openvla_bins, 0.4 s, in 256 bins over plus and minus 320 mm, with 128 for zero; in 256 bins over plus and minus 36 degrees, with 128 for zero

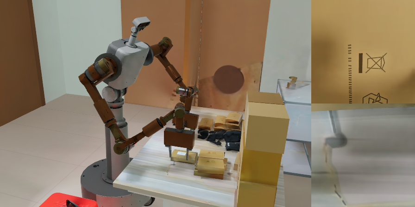R 124 284 1648, 0 94 34, 95 11 -31, 84. L 173 204 1966, -15 97 21, -93 -21 30, 83. Base. Camera 892, 0 -94 -34

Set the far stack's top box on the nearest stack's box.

128 128 128 128 128 128 255 128 123 127 128 130 128 255 128 128 128
